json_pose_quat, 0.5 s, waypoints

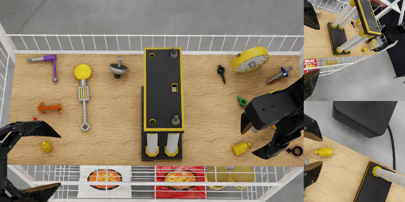R 513 -170 68, -16 35 -92, 91 42 0, 41. L 439 190 196, 24 -74 -62, -93 0 -36, 78. Camera 238 30 1025, 35 0 -94, 1 -100 0
{"right": {"position": [0.513, -0.170, 0.068], "rotation": [0.163, -0.529, -0.826, -0.106], "gripper": 0.041}, "left": {"position": [0.439, 0.190, 0.196], "rotation": [0.164, 0.582, -0.688, 0.402], "gripper": 0.078}}

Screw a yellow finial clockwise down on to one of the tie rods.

{"right": {"position": [0.513, -0.171, 0.067], "rotation": [0.163, -0.529, -0.826, -0.105]}, "left": {"position": [0.429, 0.203, 0.190], "rotation": [0.180, 0.613, -0.639, 0.428]}}
